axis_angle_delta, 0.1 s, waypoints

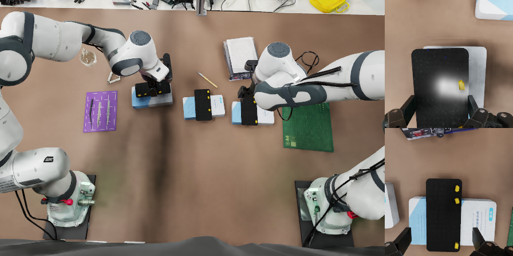R 381 -226 107, 0 0 -100, 1 -100 0, 88. L 461 220 58, 2 0 -100, -98 -18 -2, 75. Camera -150 25 1118, 36 1 -93, 3 -100 0

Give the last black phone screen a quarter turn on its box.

right position: 0.1 0.1 -0.1; rotation: 0.15 0.77 -0.62 0.6; gripper: 8.8
left position: -0.9 0.5 0.9; rotation: 0.04 0.06 1.00 13.0; gripper: 6.4
